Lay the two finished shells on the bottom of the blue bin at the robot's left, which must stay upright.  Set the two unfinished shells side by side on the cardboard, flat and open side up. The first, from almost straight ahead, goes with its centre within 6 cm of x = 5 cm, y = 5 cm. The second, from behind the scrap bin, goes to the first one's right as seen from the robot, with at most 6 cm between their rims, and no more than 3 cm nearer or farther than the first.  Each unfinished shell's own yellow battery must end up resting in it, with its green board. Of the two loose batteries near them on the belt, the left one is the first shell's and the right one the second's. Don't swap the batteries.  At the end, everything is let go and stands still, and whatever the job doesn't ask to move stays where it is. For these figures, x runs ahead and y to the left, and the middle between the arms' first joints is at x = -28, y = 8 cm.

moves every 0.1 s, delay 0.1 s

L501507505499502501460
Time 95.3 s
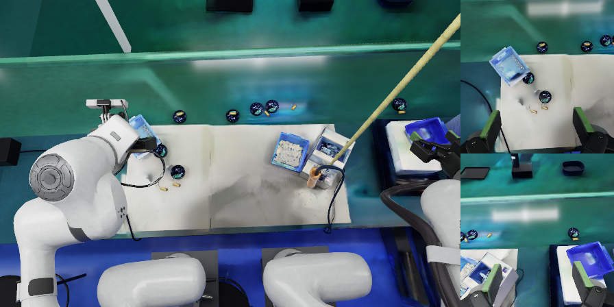C571 R632686325496556583600502503090e570640175 L433678320501586552600498502091e452639169

L503515510498504502460
L505526518496507504460
L506534526495510506460
L506528523496508505460
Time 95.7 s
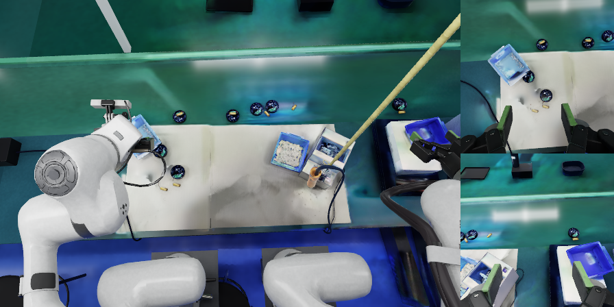C571 R632686325496556583600502503090e570640175 L433684322501587549600500498055e451636172

L508530526495509505468
L508532528495511506479
L508533530495512506489
L508537532494513506500
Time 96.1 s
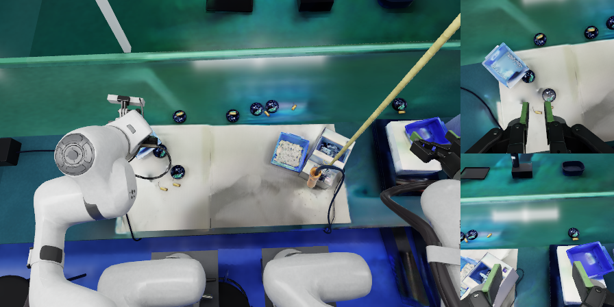C571 R632686325496556583600502503090e570640175 L435693327501590544599504490023e449629180

L508539534494513506500
L508539536493513506500
L505526530495510504500
L505526531495510504500
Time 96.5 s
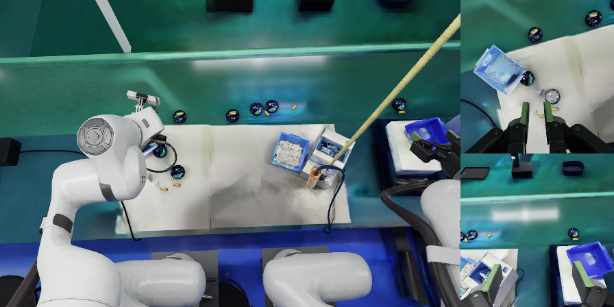C571 R632686325496556583600502503090e570640175 L437705333500593538597508479023e446621193

L505527532495511504500
L506532534495513505500
L505525529496510504500
L505528531496510504500
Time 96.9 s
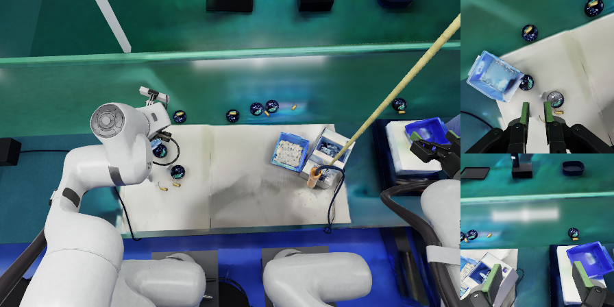C571 R632686325496556583600502503090e570640175 L439715340501595531594510468023e444615208

L505530533495511504500
L505534535495513504500
L504527530496510503500
L505529532496510503500
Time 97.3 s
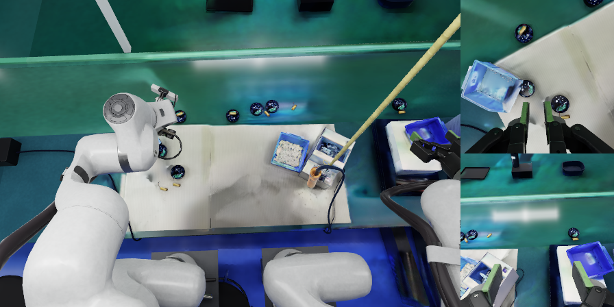C571 R632686325496556583600502503090e570640175 L440723345501596527591511459023e444612221

L506531533495511503500
L508535535495513503500
L507527530496510502500
L507530532496510502500
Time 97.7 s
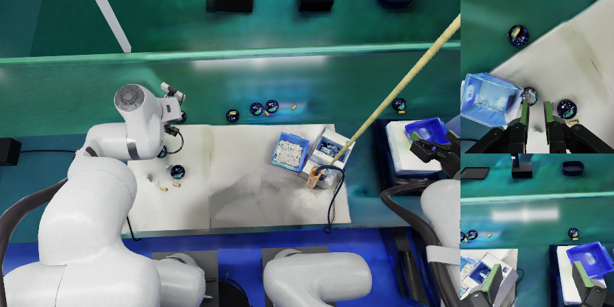C571 R632686325496556583600502503090e570640175 L441732351500598521586511449023e445612235

L507532533495511502500
L508535536495512502500
L506528531496509501500
L506530532496510501500
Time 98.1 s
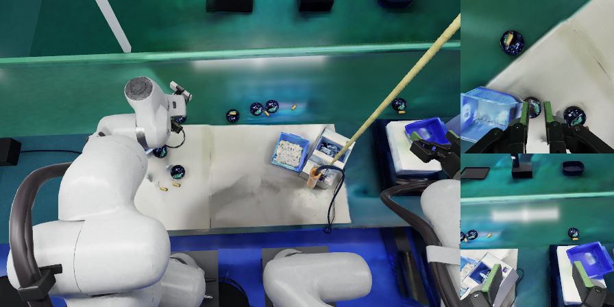C571 R632686325496556583600502503090e570640175 L442743358500599514579509439023e447615251

L507532533496511501500
L509536535495513501500
L510539536494513501500
L511538534494512501500
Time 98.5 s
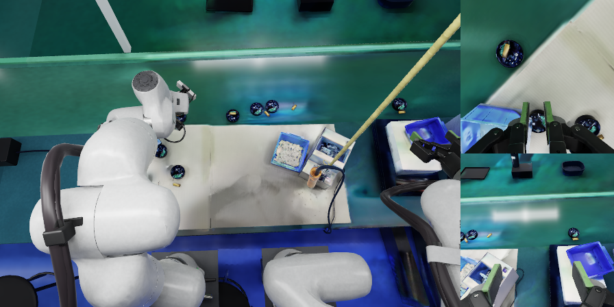C571 R632686325496556583600502503090e570640175 L443751364500599510573507432023e449618263

L510533531494510501500
L508523524495508500500
L507517520495507499500
L506513516496506499500
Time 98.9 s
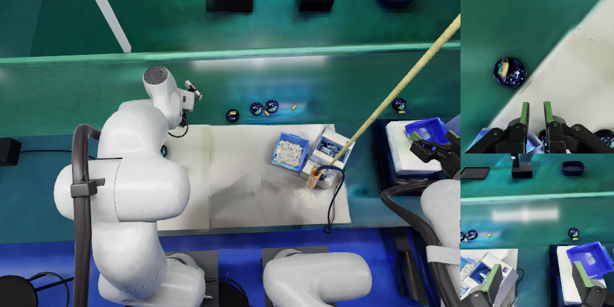C571 R632686325496556583600502503090e570640175 L445761371499600506566505425023e452625275

L505510514496505499500
L505509512497504499500
L505508511497504498500
L504505508497503498500
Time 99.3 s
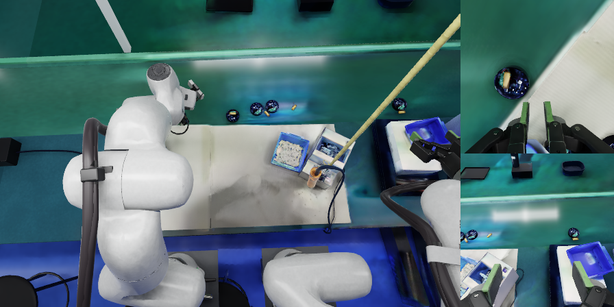C571 R632686325496556583600502503090e570640175 L445766375498600503563504422023e452628280

L504504508497503498500
L504504508497503498500
L505505508497503498500
L505504507497503498500
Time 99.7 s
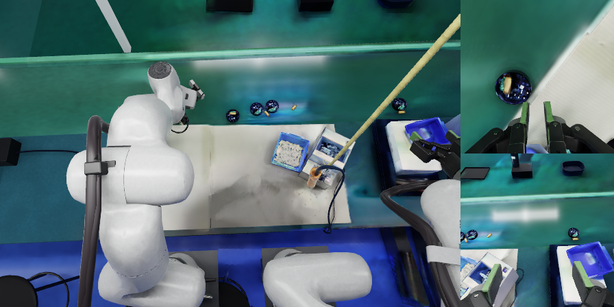C571 R632686325496556583600502503090e570640175 L445767376499600502561502421023e452630282

L504502506498502499500
L504500505
L504498503
L504497503
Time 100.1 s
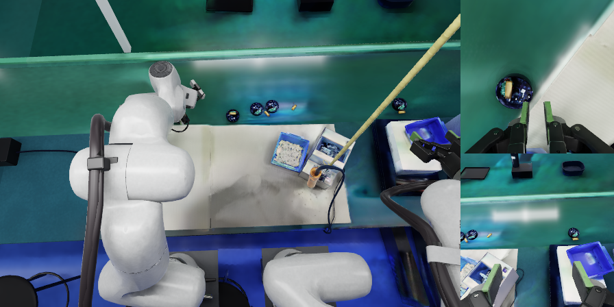C571 R632686325496556583600502503090e570640175 L446769377499600501560502420023e453631283

L504497502
L503498502
L502499501
hold
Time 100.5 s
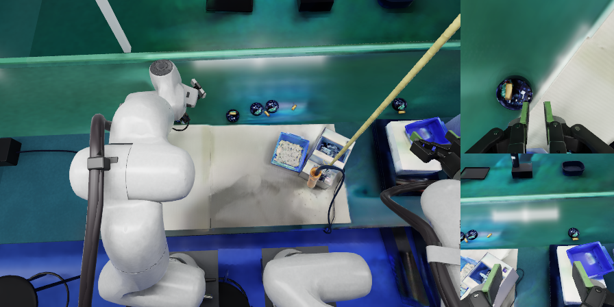C571 R632686325496556583600502503090e570640175 L446768377499600501560501420023e453631284

hold
hold
hold
hold
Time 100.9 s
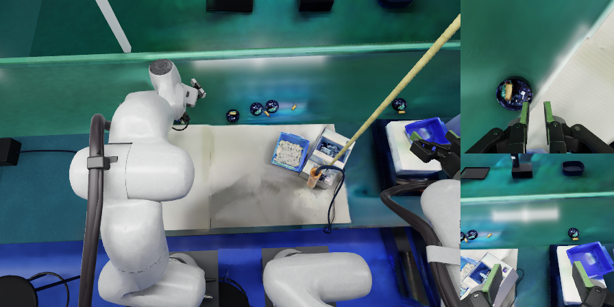C571 R632686325496556583600502503090e570640175 L447768377500600500560500420023e452632284

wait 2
L499505504
L498510507
L498516507
L498518507
L499518506
L500513506
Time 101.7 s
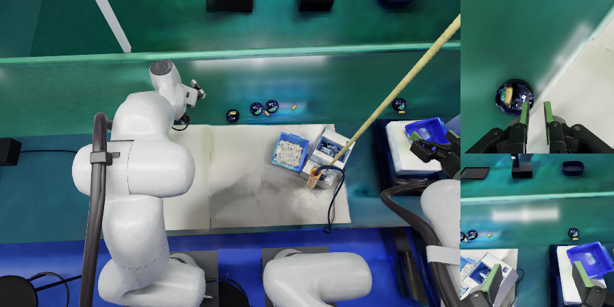C571 R632686325496556583600502503090e570640175 L446772378500600498560499420023e452634286

L500511506
L500510506
L499510506
L499508506
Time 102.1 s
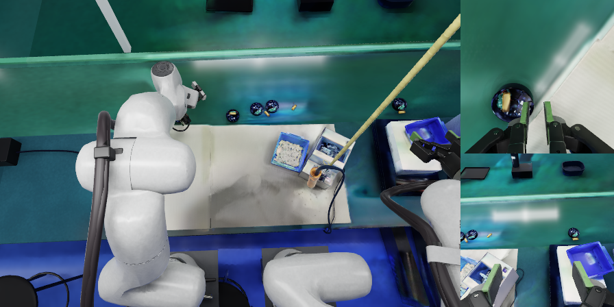C571 R632686325496556583600502503090e570640175 L446775378500600498560498420023e452636288

L499508506
L499508506
L499506506
L499505506
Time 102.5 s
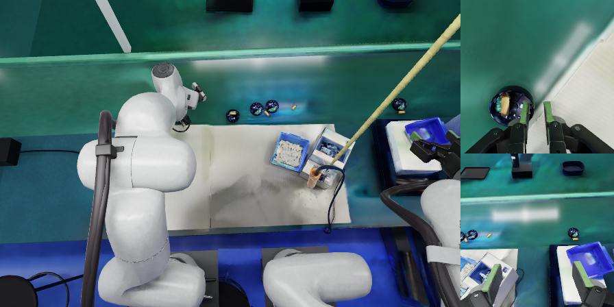C571 R632686325496556583600502503090e570640175 L446777378500600497560498420023e452637289

L499503505
L499502505
L499501505
L500501505
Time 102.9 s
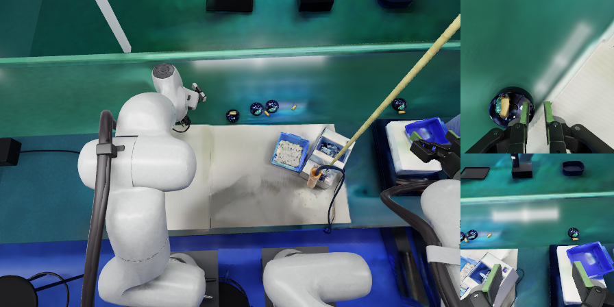C571 R632686325496556583600502503090e570640175 L446777378500600498560498420023e452637290

L500501503
hold
hold
hold
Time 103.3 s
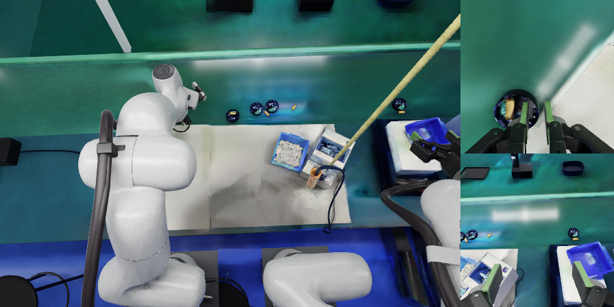C571 R632686325496556583600502503090e570640175 L446778380500600500560500420023e452638290

L500500498
L500500498
L500500498
L500499498
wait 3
L500499499499500499477
L500499499499500499477
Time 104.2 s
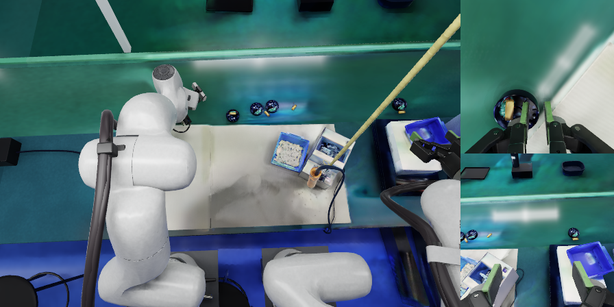C571 R632686325496556583600502503090e570640175 L446778380500600500560500420021e452638290

L500499498499500499481
L501499498499500499492
L501499498499500500495
L501499498499500500495
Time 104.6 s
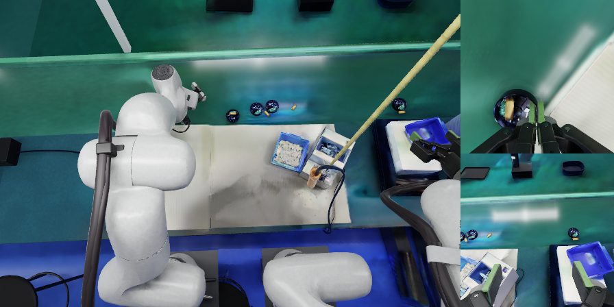C571 R632686325496556583600502503090e570640175 L446778380500600500560500420006e452638290

L501499498499500500495
L501499498
L501499498
L500499498
hold
L500491499
L500482500
L499468501
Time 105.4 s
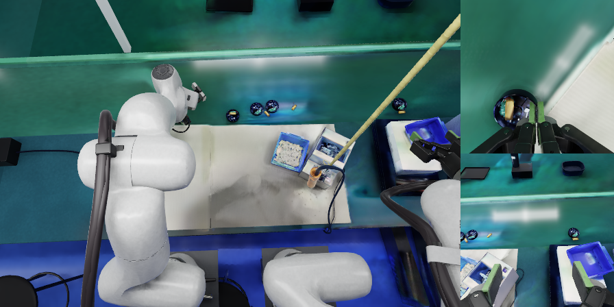C571 R632686325496556583600502503090e570640175 L446777379501600499560499420005e452637289

L498457502
L487449496
L476444491501501501495
L462455484
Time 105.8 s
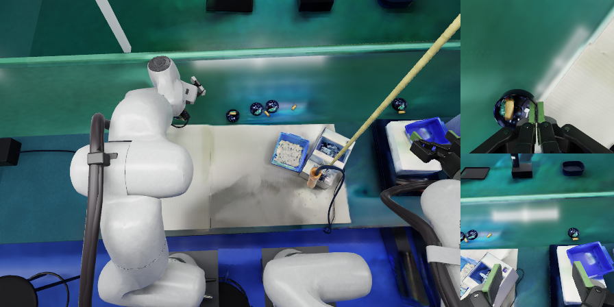C571 R632686325496556583600502503090e570640175 L446765379502600499560498420005e451631283

L453467479501502502495
L451478476501502502495
L450488475500502503495
L451493476500502503495
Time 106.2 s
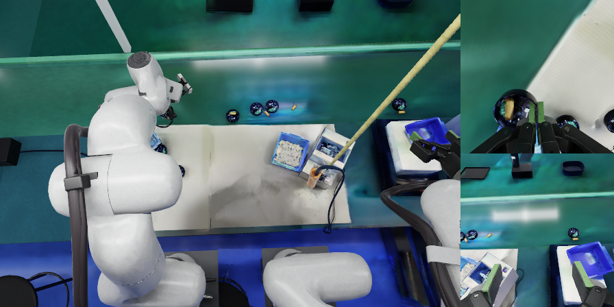C571 R632686325496556583600502503090e570640175 L434756373503600499559498419005e447626276

L454495478501502503495
L456496481501502502495
L459496484502502502495
L464497487502502503495
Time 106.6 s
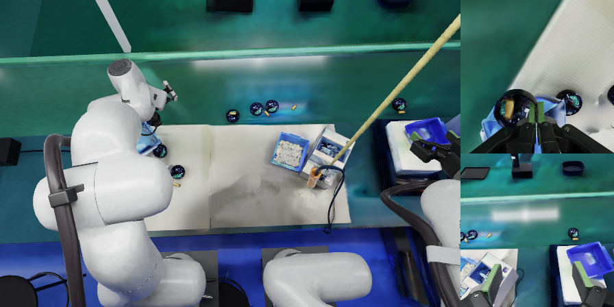C571 R632686325496556583600502503090e570640175 L422755365503600498558497418005e444623272

L473497492502501503495
L477498495502501503495
L479498498503501503495
L479498499503501503495
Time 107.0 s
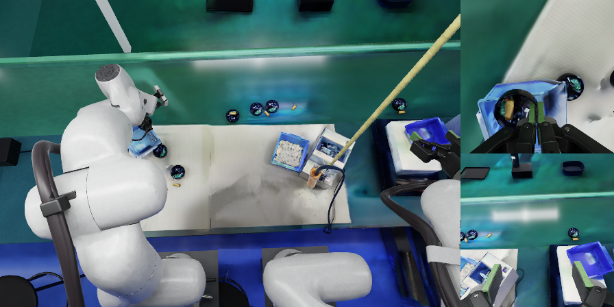C571 R632686325496556583600502503090e570640175 L416755362503600497557496418005e442622270

L479498499503501503495
L481498500503501503495
L484498502503501503495
L485498503503501503495
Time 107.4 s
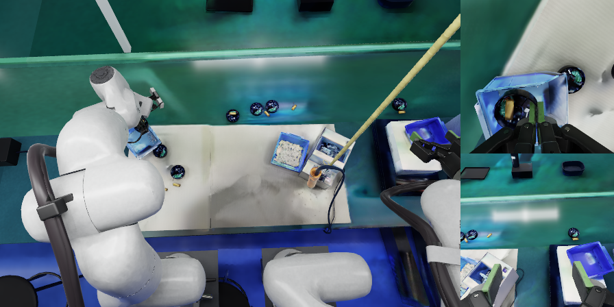C571 R632686325496556583600502503090e570640175 L413755360503600497557496418005e441622269

L484498502503500503495
L483498502503500503495
L485498502503500503495
L487498504503501503495
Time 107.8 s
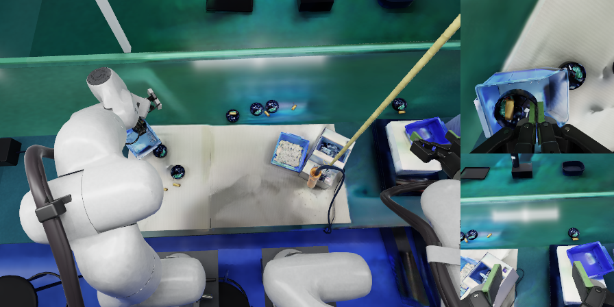C571 R632686325496556583600502503090e570640175 L411755359503600497557496418005e441622269

L490498505503501503495
L491498505503501503495
L491498505503500503495
L491498505503500503495
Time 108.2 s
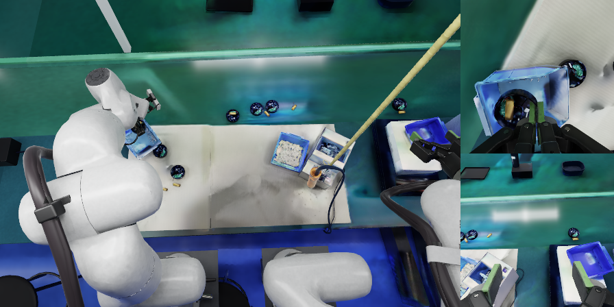C571 R632686325496556583600502503090e570640175 L411755359503600497557496418005e440622269

L492498505503500503495
L494499503502500502495
L498500502
hold
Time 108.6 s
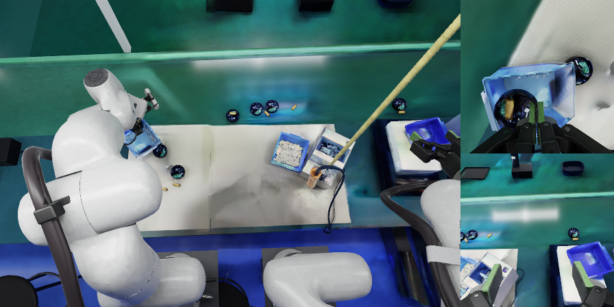C571 R632686325496556583600502503090e570640175 L408755360501600500557499418005e440622269

hold
hold
hold
hold
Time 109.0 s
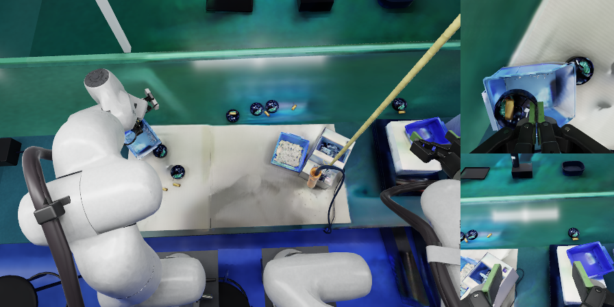C571 R632686325496556583600502503090e570640175 L409755360501600500556500417005e440622269

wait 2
L499508500
L498516501
L497529502
L497538503
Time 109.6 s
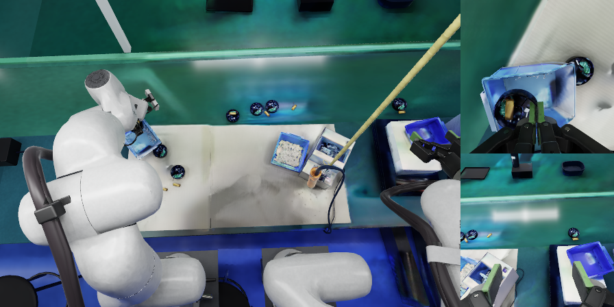C571 R632686325496556583600502503090e570640175 L408756359500600500556500417005e440622270

L497535504
L499534505
L500530506
L501527507
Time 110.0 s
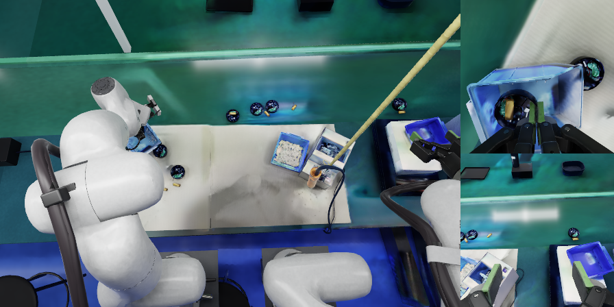C571 R632686325496556583600502503090e570640175 L407764359499600500557500418005e440625274

L502523507
L502520508
L502518509
L501517510
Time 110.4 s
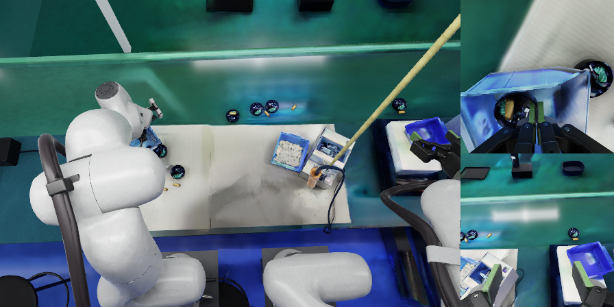C571 R632686325496556583600502503090e570640175 L408770358499600499557500418005e440627277

L501516511
L501516512
L501516513
L500514512
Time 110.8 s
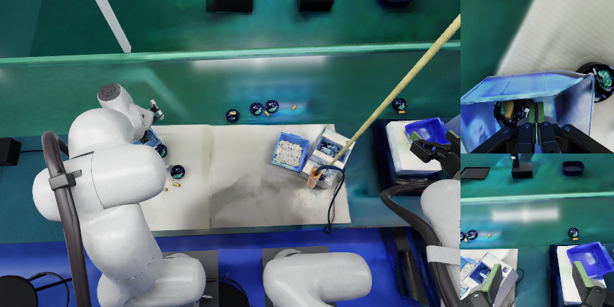C571 R632686325496556583600502503090e570640175 L408772359498600499557500418005e440628279

L500512511
L500510510
L500508510
L500507509
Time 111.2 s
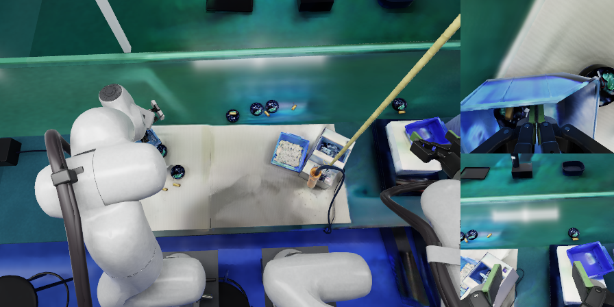C571 R632686325496556583600502503090e570640175 L408774359499600499557500418005e440629280

L500506508
L500505505
L500503503
hold
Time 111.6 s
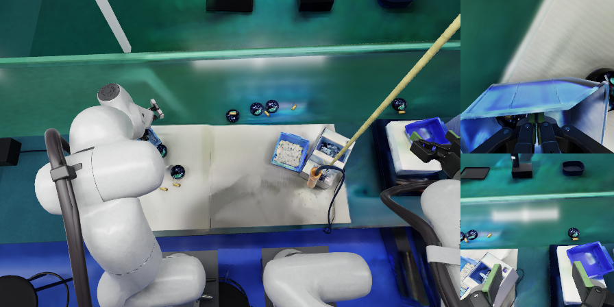C571 R632686325496556583600502503090e570640175 L407776362501600500557500418005e438631282

hold
hold
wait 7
L501500499499500501514
L501500499499500501513
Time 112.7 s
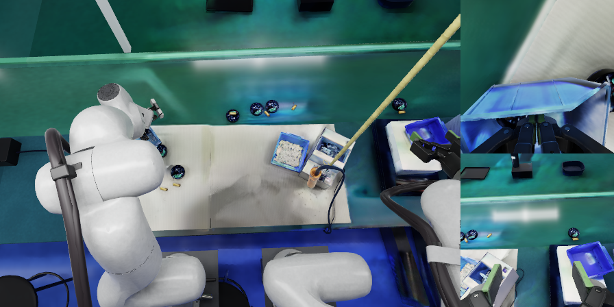C571 R632686325496556583600502503090e570640175 L407776362501600500557500418006e438631282

L501500499500500501512
hold
hold
hold
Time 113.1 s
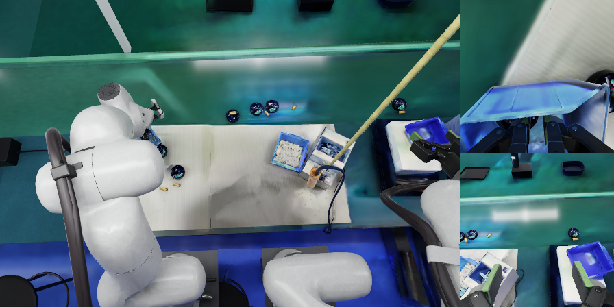C571 R632686325496556583600502503090e570640175 L408776362501600500556499417019e438631282

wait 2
L499500498
L498500498
L498500498
L498490498
L499481499
L501465499
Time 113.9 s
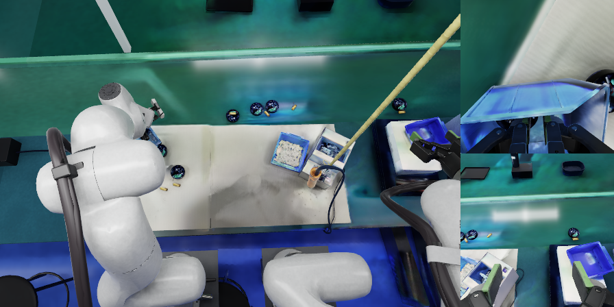C571 R632686325496556583600502503090e570640175 L407775362500600500557500418019e439630281

L504451499
L520441498499500499505
L534437499499501498505
L546453499499501498505
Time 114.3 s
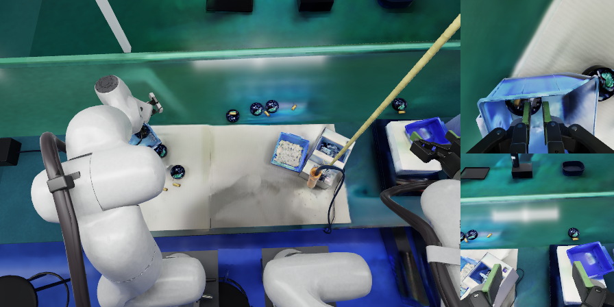C571 R632686325496556583600502503090e570640175 L410763364499600501557501418024e441626276

L552470499
L553486498
L540495496
L538498497
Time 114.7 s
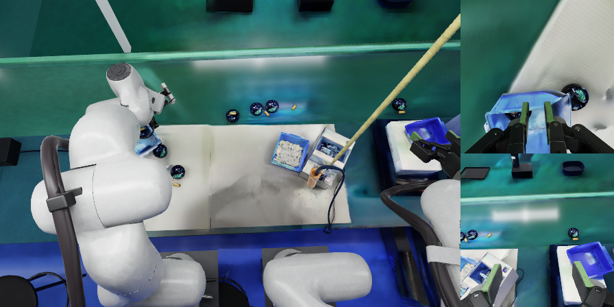C571 R632686325496556583600502503090e570640175 L423756367500600501556501417024e444623271

L539498499
L544498501499501499500
L537498500
L539500501
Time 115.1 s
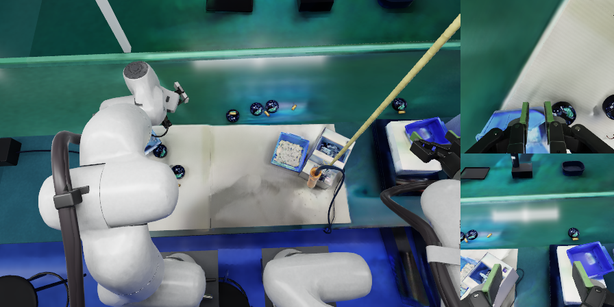C571 R632686325496556583600502503090e570640175 L436756368500600501555501417024e448623272

L540501503
L544503505
L536503505
L537504507499501500500
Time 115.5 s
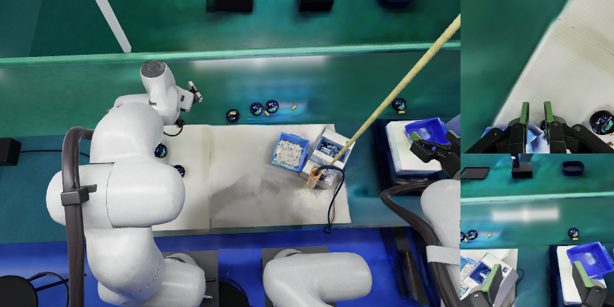C571 R632686325496556583600502503090e570640175 L448757368500600500555500417024e451623272

L539505510
L544506512
L537506512
L538507512
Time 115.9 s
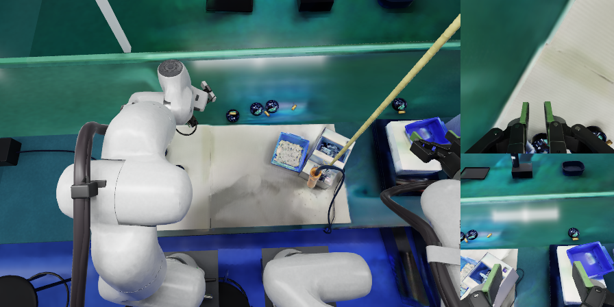C571 R632686325496556583600502503090e570640175 L458758369500600500555500416024e453624273

L539507512500501499500
L544508513
L537506512
L539507513
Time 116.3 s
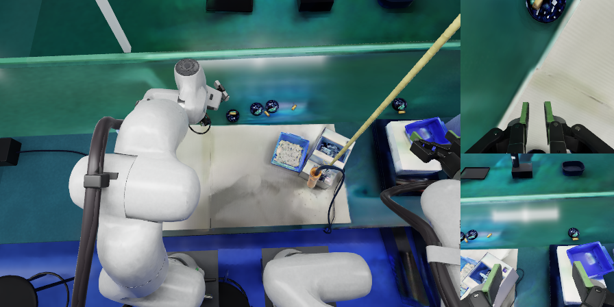C571 R632686325496556583600502503090e570640175 L469760371500600500554500416024e457626276

L540508514
L545508514500501500500
L537507513
L538507512
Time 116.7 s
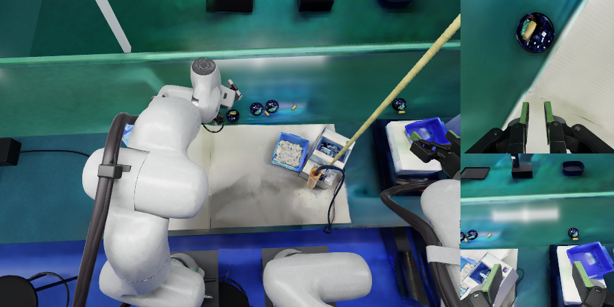C571 R632686325496556583600502503090e570640175 L480762373500600501553501415024e460629279

L536507512
L535506511
L528505510
L525504508
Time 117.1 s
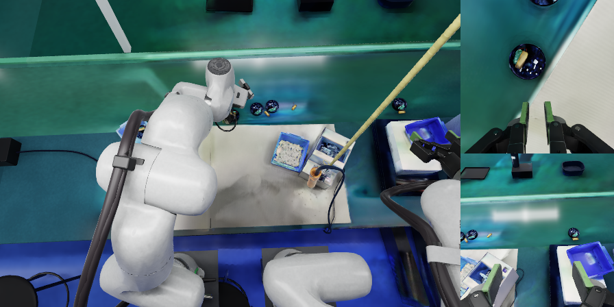C571 R632686325496556583600502503090e570640175 L490765376499600502553502415024e464632281

L521503508498501499500
L519502507
L517502506
L515501505
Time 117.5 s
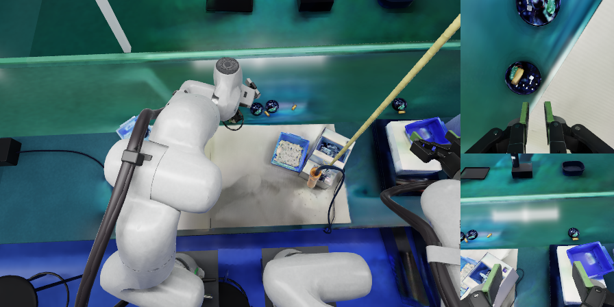C571 R632686325496556583600502503090e570640175 L496766377500600502552502415024e466634283

L512501504
L512500504
L512500504
L513500504
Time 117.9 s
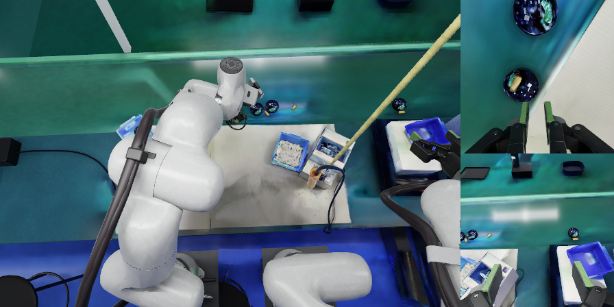C571 R632686325496556583600502503090e570640175 L499766378500600502552502415024e467635284

L512500504
L509500503
L506500503
L504499502
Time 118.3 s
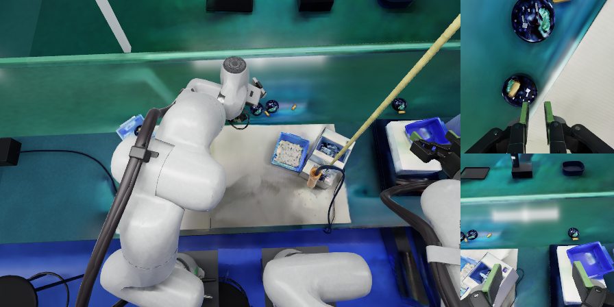C571 R632686325496556583600502503090e570640175 L501767378500600502552502415024e468635285

L504499502
L504498502
L504499502
L502499502
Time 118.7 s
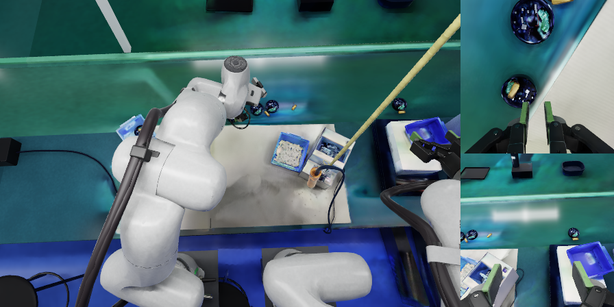C571 R632686325496556583600502503090e570640175 L501767378500600501552501415024e468636285

hold
hold
hold
hold
